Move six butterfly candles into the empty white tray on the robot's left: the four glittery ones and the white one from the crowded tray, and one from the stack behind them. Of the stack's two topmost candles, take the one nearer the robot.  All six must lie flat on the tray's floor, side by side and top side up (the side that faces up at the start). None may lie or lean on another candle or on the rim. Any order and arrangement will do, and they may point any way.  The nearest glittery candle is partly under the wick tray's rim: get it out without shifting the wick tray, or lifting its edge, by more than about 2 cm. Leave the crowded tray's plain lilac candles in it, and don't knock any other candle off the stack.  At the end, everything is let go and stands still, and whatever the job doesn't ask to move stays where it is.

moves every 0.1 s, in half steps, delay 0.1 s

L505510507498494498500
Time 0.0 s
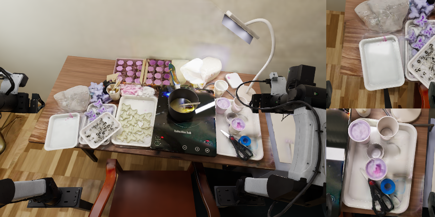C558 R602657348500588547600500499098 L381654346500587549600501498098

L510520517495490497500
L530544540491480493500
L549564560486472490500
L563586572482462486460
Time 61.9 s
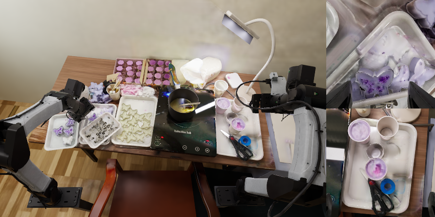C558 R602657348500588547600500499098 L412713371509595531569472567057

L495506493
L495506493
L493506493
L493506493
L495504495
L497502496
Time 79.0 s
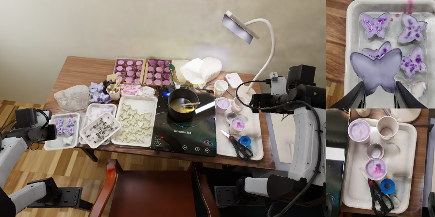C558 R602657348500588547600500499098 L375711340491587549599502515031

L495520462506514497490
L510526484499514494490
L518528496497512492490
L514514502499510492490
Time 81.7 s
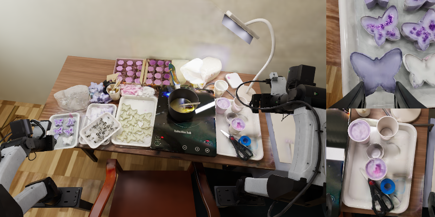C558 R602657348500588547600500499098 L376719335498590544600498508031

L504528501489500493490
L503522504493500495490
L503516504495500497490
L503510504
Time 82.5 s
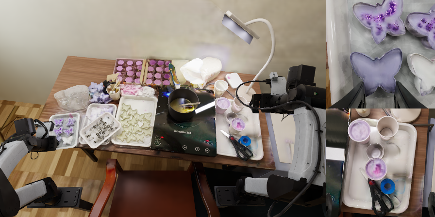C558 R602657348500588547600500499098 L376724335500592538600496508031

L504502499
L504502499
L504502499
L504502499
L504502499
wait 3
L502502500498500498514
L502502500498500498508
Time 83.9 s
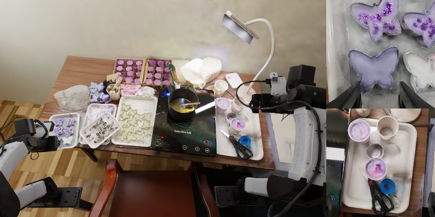C558 R602657348500588547600500499098 L377721335500591542600496508039

L494404501526494511500
L497384508521494509500
L502384526505496505500
L502388542494498503500
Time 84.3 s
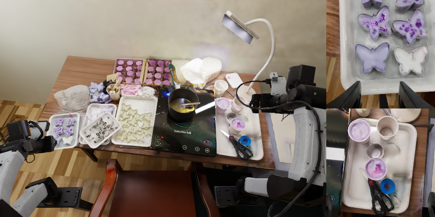C558 R602657348500588547600500499098 L379711332499588547600497509039

L502412540488498500500
L501430534488498500500
L500448526492498501500
L497458523498500502500
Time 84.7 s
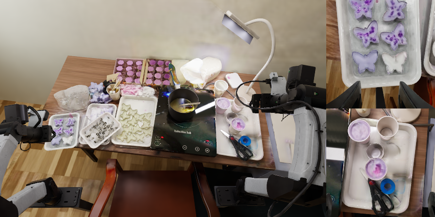C558 R602657348500588547600500499098 L382699337503593537600493507039

L494472515
L492474513505500505500
L490472514507500505500
L490472514507500507500
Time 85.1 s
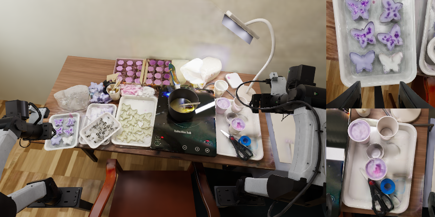C558 R602657348500588547600500499098 L382699337504594535600493507039

L490472514507500507500
L490472514507498507500
L488472514507498505500
L488472512507498505500
L488472512507498507500
L488472512507498507500
L488472512507498505500
L488472512507498507500
L488472512507498507500
L488472512507498507500
L488472512507498505500
L488472512507498507500
L489478510505498505500
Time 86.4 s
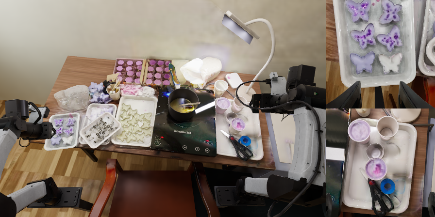C558 R602657348500588547600500499098 L382698338504593536600493507039

L489482508505498505500
L491482507505498505500
L491482507505498503500
L491482507
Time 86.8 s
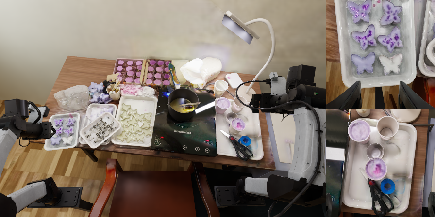C558 R602657348500588547600500499098 L382698338503593536600494507039

L491482507505500503500
L491482507505500503500
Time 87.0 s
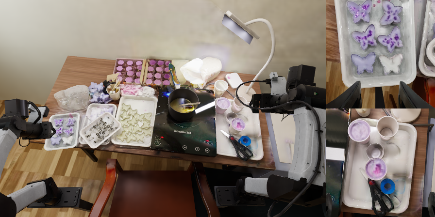C558 R602657348500588547600500499098 L382698338503593536600494507039

done
